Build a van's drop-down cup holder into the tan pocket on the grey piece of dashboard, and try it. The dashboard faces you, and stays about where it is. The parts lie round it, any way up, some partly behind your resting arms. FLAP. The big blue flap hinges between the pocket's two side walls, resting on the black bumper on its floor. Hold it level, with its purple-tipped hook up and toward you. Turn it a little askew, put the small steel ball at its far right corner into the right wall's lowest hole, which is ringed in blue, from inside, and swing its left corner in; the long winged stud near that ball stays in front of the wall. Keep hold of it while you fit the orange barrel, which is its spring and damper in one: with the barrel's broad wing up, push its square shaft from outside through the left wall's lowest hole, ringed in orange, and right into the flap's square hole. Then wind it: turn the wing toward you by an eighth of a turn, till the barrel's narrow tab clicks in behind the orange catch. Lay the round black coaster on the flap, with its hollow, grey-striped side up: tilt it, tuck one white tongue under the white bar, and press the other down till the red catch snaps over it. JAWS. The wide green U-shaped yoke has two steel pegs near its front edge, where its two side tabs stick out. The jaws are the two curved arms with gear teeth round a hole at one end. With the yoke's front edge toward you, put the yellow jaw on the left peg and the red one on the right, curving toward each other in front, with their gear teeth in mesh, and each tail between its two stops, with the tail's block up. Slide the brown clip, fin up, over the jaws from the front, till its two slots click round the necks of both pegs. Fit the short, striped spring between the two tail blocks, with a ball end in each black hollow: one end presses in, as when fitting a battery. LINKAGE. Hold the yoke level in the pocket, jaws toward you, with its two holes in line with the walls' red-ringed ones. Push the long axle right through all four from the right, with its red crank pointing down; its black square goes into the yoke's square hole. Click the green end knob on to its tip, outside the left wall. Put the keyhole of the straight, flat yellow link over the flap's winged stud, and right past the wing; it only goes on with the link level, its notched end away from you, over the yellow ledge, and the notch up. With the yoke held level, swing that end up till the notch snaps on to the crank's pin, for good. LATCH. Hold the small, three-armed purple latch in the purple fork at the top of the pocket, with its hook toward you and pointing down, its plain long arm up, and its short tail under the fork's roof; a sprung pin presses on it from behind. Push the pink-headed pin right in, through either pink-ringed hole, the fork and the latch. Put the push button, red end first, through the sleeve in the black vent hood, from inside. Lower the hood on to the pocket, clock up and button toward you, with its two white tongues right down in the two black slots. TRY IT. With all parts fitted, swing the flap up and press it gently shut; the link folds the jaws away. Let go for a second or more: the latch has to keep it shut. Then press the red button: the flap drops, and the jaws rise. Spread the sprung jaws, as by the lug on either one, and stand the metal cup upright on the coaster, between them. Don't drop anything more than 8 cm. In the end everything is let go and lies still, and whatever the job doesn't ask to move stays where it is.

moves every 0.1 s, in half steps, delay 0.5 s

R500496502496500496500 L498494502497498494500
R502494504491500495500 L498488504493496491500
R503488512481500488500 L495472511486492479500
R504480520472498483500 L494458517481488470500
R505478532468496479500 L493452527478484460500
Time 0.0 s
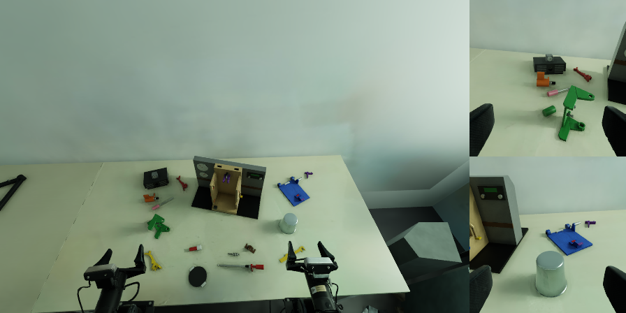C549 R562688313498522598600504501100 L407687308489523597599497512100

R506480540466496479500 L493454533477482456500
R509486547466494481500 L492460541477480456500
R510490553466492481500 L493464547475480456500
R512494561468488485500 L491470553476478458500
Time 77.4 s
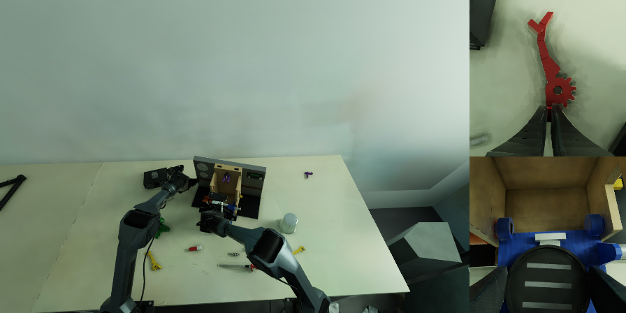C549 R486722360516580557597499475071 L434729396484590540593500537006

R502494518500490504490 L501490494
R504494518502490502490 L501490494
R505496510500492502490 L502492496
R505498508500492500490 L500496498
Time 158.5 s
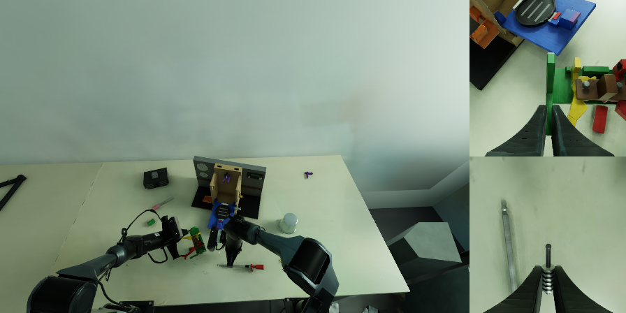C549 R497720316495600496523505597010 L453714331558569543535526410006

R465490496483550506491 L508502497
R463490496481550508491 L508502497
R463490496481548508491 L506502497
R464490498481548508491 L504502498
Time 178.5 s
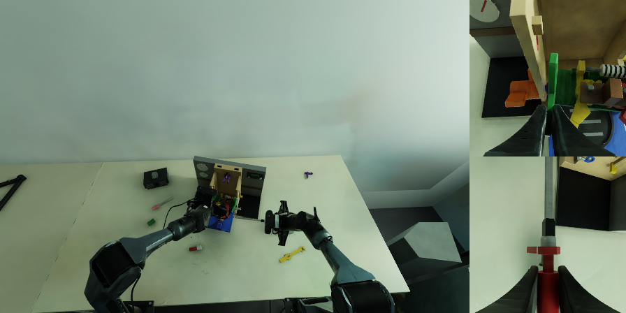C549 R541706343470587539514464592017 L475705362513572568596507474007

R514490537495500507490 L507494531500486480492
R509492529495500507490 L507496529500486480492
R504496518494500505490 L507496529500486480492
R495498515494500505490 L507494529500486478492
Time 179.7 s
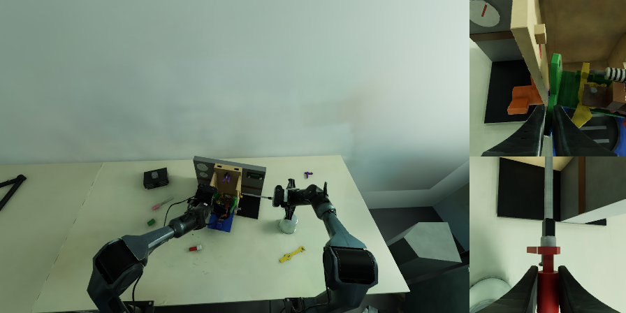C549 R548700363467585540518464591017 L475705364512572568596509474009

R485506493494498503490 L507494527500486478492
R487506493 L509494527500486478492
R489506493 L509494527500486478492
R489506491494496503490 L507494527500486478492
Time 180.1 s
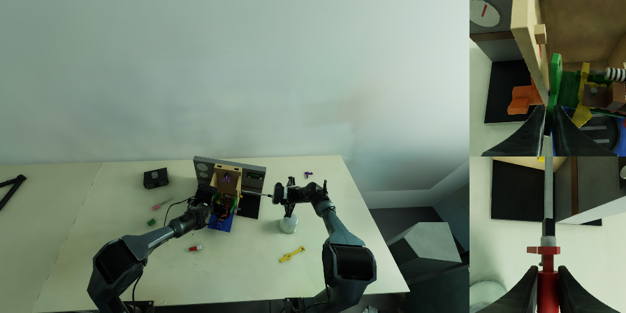C549 R548699364466585541520464591017 L475705364512572568596509474009

R489506491494496503490 L507494527500488478492
R489504493 L509494527500488480492
R492500497 L509494527500488480492
R496498500 L507494527500486478492
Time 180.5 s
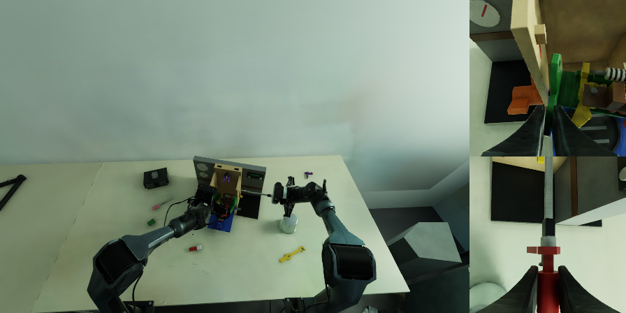C549 R548699364466585541520464591017 L475705364512572568596509474009

L507494527500488478492
L509494527500488480492
L509494527500486480492
L507494525500486478492
L506494521500486478492
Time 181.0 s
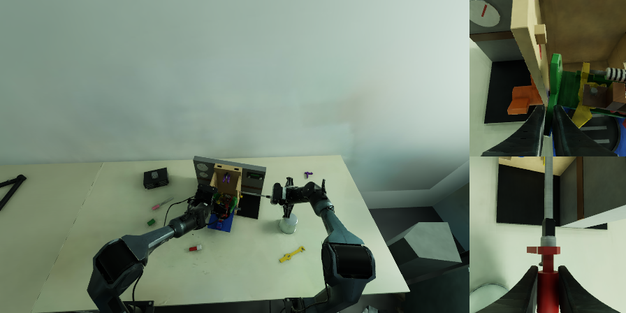C549 R546700364465586538519466592017 L475705364512572568596509474009

L505494514500486478492
L505494506500486478492
L504494498500488480492
L503492492500490482492
L501490488501492486492
L499490486501494488492
L494492484501494490493
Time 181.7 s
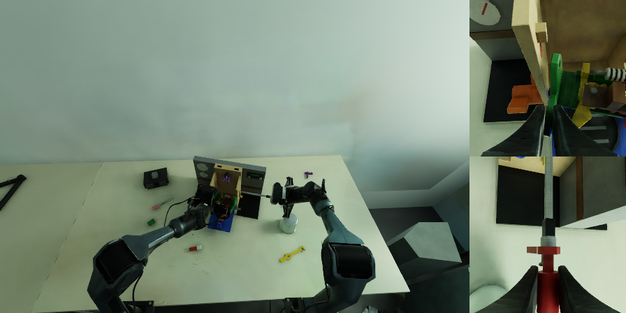C549 R546700364465585538519466592017 L475706364512572568597507476009

L492494485499494490494
L490496485499492492494
L488498485499492494495
L491500489500492496495
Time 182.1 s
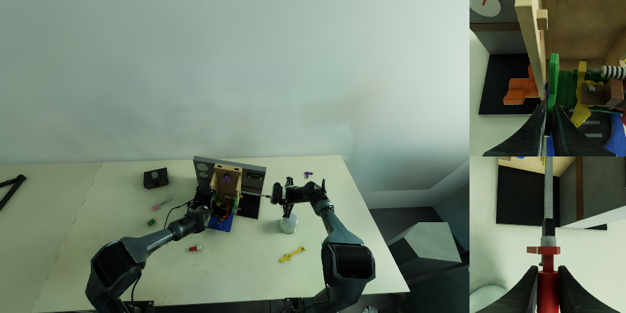C549 R546700364465585538519466592017 L476705361514572568597503477007

L493502487500490498495
L492504483498486498495
L492504485498490498495
L493504487498490498495
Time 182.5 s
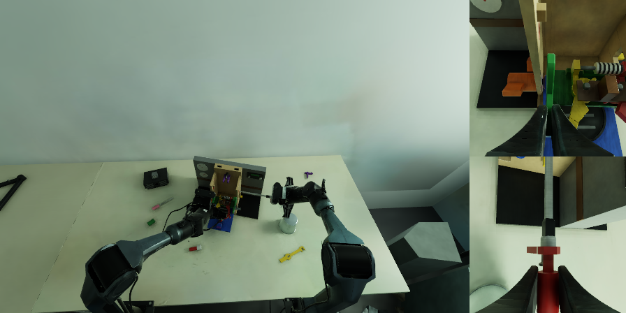C549 R546700364465585538519466592017 L475704358515571569598500479006

L493506487498490500495
L493506489498492500495
L493504491
L495504494
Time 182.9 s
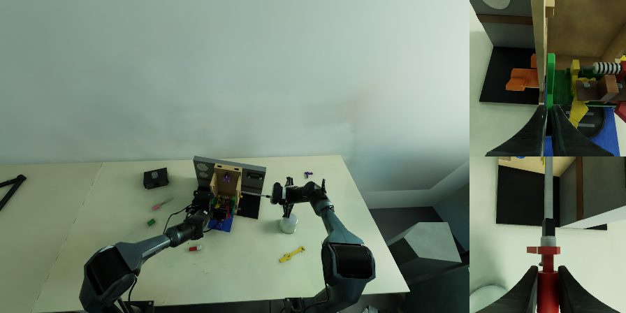C549 R546700364465585538519466592017 L475704357512570570599499484006

L495506494
L495506494
L495506494
L498504496
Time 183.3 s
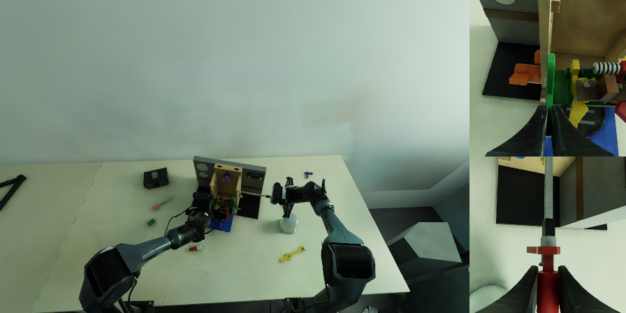C549 R546700364465585538519466592017 L474704356509571570599499488006

hold
hold
hold
L500500502
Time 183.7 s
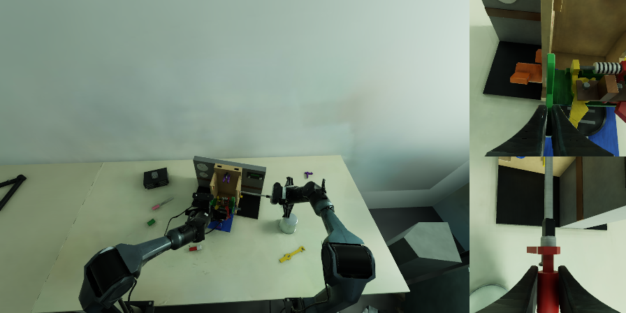C549 R546700364465585538519466592017 L474704355509571570599499489006

L498500504502500500495
L499500510504500500495
L499500514506500499495
L499502514506500499495
L501506512
L501508506
L500510504
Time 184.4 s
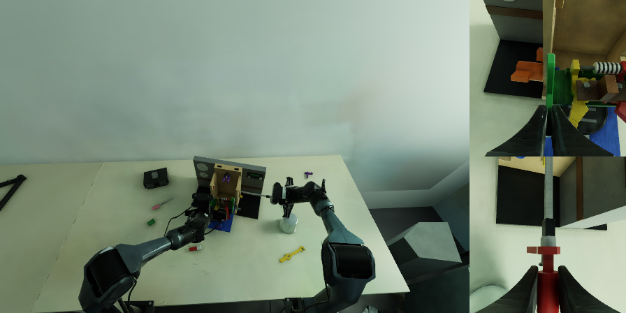C549 R546700364465585538519466592017 L474704355509570570599499489006

L500510504
L500510504
L500508504
L498504502
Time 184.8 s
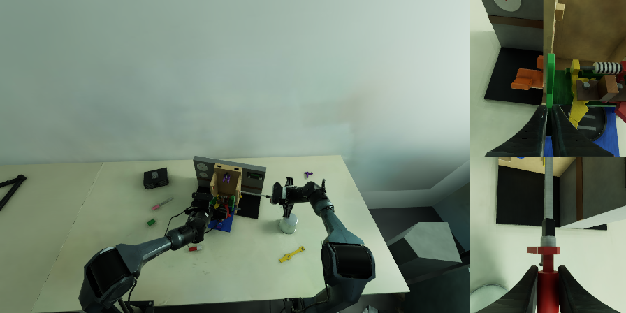C549 R546700364465585538519466592017 L474703357509568573599498489006

hold
hold
hold
hold
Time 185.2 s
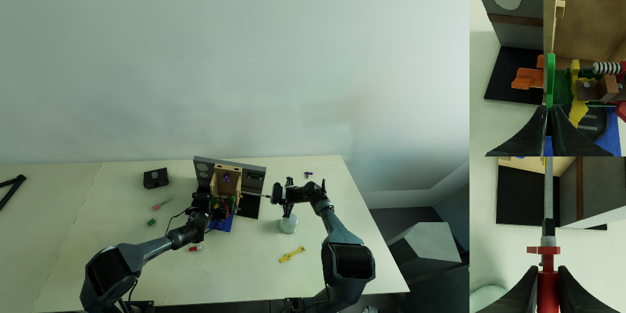C549 R546700364465585538519466592017 L474704357509568572599499489006

L502500500
L506500499
L508500501
L511498505
L509496509
L507494513502502500495
L506494516502504500495
L504496518502508500495
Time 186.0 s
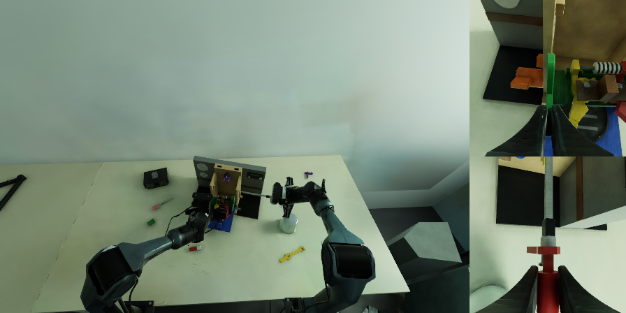C549 R546700364465585538519466592017 L474705357509569572599499489006

L504494518502506500495
L500500500500500500495
L500500500500500500495
hold
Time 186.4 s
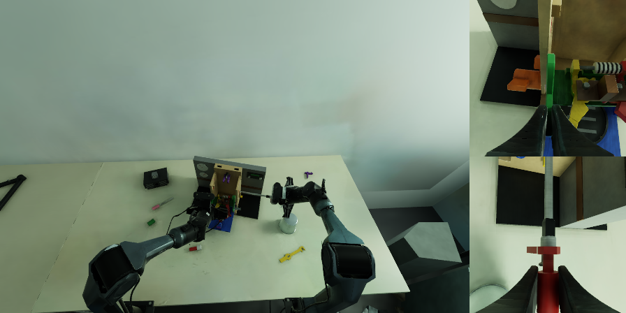C549 R546700364465585538519466592017 L475705358509569572599499489006

hold
L500498500
L500498500500504502495
L498496502502508502495
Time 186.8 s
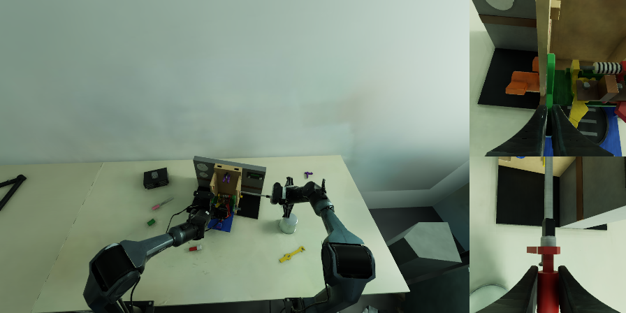C549 R546700364465585538519466592017 L475705359511569572599498487006

L497496506502512502495
L497494512502510502495
L500490516502508500495
L501488514
L504488518
L506488519
L506490517
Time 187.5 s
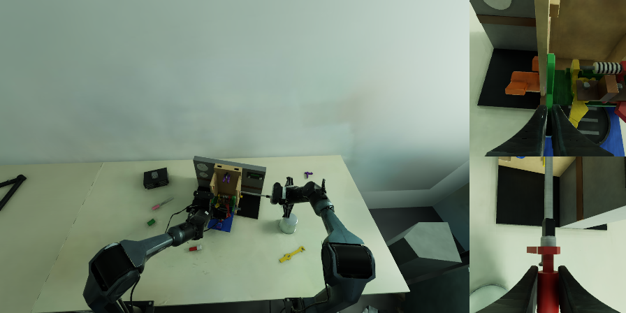C549 R546700364465585538519466592017 L475706360513569571598499483006

L504494520
L504496520
L504496520
L504496522
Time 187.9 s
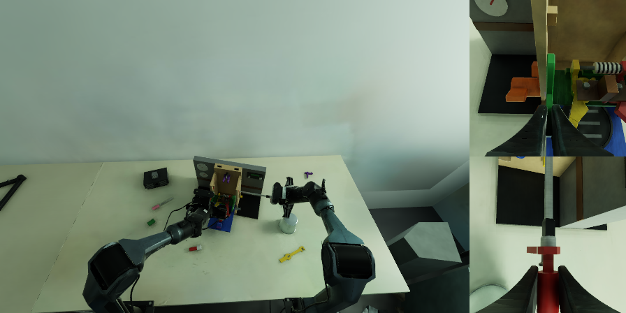C549 R546700364465585538519466592017 L475705361514569571598500480006

L504494522
L504494522
L504494518
L504496516
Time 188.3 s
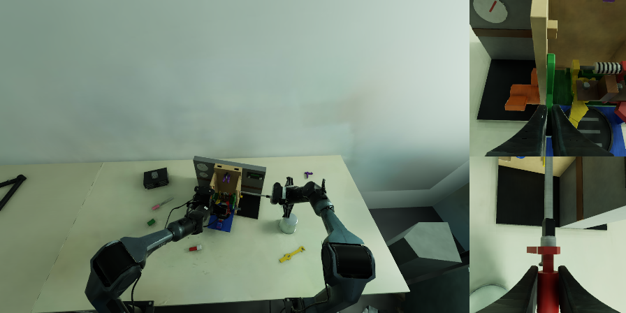C549 R546700364465585538519466592017 L475705364514568572598500480006

L503496512
L503496508
L501494506
L501494506
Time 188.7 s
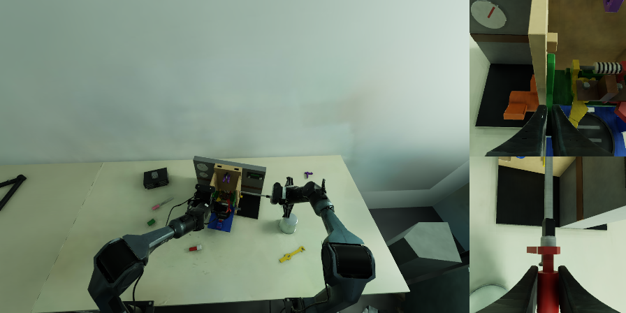C549 R546700364465585538519466592017 L476705366514569571598500480006

L501494506
L501496506
L500498504
hold
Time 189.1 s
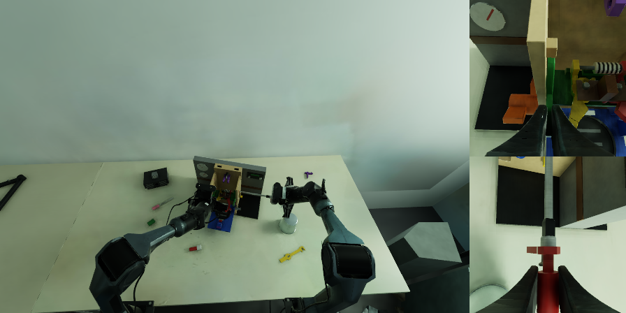C549 R546700364465585538519466592017 L476705367514569571598500480006

hold
hold
L500500502
L500500504500502498495
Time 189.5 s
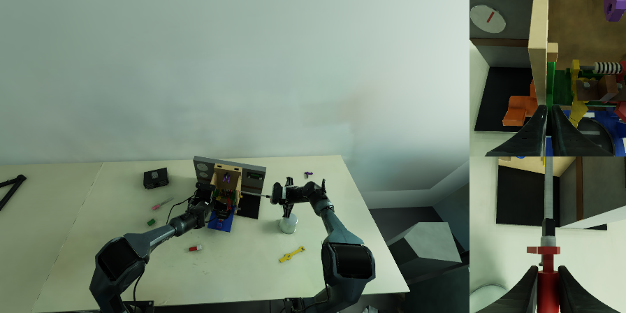C549 R546700364465585538519466592017 L476704368515568572598500480006

R496502498502500500490
R490502499
R488502499
R486502499
R488502499
R488502501
R490502503
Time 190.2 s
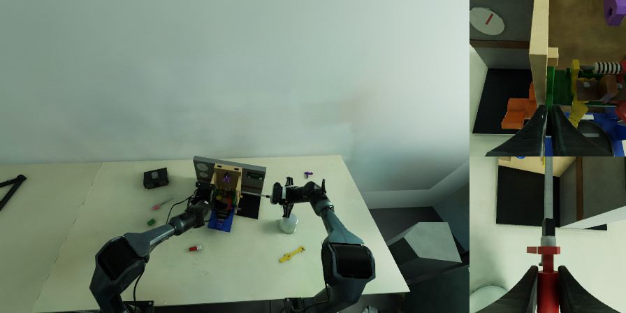C549 R546700364465585538519466592017 L476704368516568571598498480006

R490502503
R490502503
R488502505
R488502505
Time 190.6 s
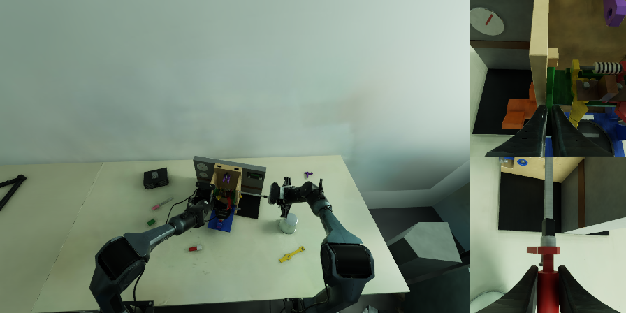C549 R543700363464585538519467593017 L476704368516568571598499479006

R488502505
R486502505
R486502505
R486502505
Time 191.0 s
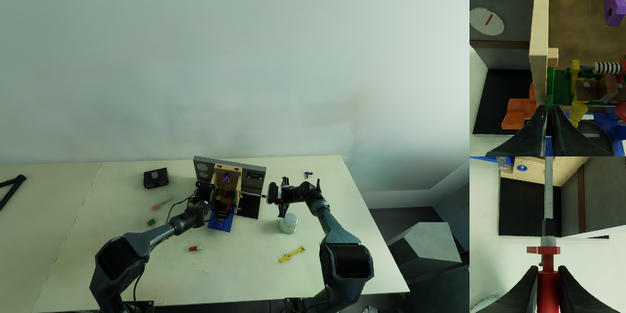C549 R541700364464585538520467592017 L476704368516568571598499479006

R486502505
R486502505
R486500505
R486500505
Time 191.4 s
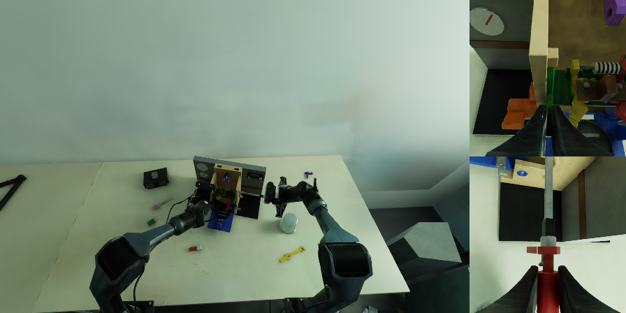C549 R539700364464585538520467592017 L476704368516568571598499479006

R486502505
R486502505
R484502506
R486500505
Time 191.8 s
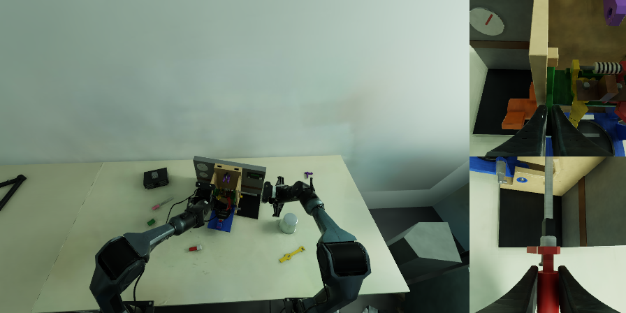C549 R536700365464585538520467592017 L476704368516568571598499479006

R486500505
R486502505
R486502505
R484502506
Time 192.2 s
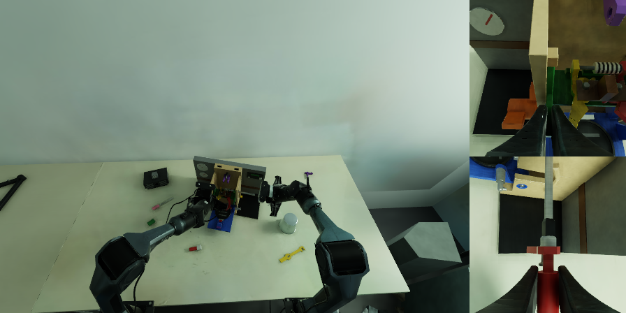C549 R534700365464585538520467592017 L476704368516568571598499479006

R484502506
R486502505
R486502505
R484502506
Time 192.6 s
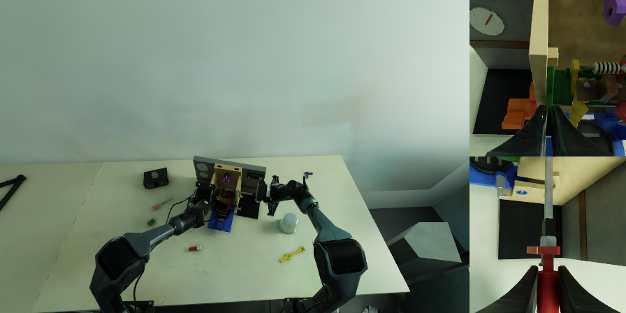C549 R531700366464585538520467592017 L476704368516568571598499479006

R486502505
R484502506
R484502506
R486502505
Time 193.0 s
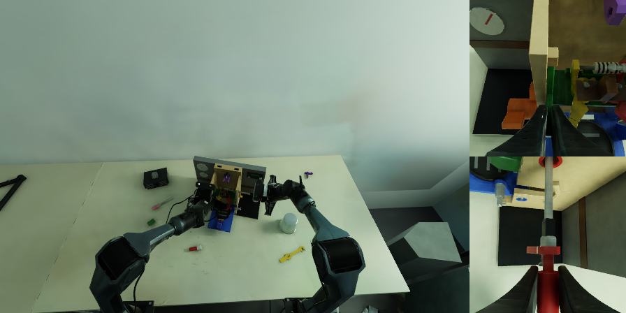C549 R529700366464585538520467592017 L476704368516568571598499479006

R486502505
R484502506
R484502506
R484502506
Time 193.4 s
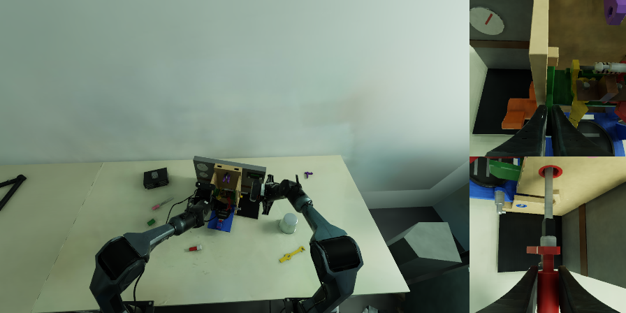C549 R526700367464585538520467592017 L476704368516568571598499479006

R484502506
R486502505
R486502505
R484502506
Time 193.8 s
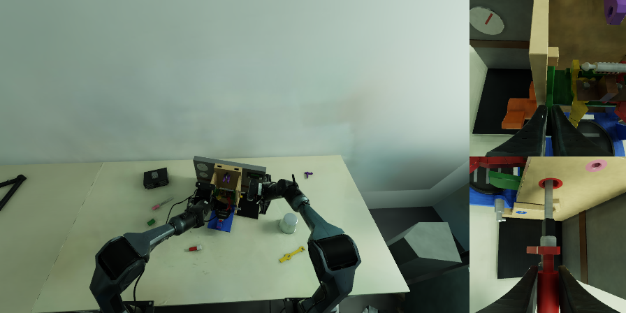C549 R523700367464585538520467592017 L476704368516568571598499479006

R490502505
R494502505
R498502504
hold
